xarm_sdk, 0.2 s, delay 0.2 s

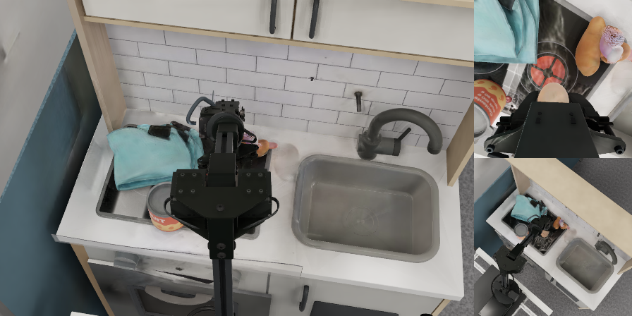R 314 42 120, -1 1 -100, 42 -91 -1, 34. Camera -196 -37 951, 54 7 -84, 12 -99 0
arm.set_servo_cartesian([313.9, 41.8, 119.5, -179.3, 0.4, 24.9])
arm.set_gripper_position(598)

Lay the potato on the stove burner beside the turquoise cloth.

arm.set_servo_cartesian([314.7, 62.3, 89.1, -179.3, 0.5, 26.9])
arm.set_gripper_position(0)
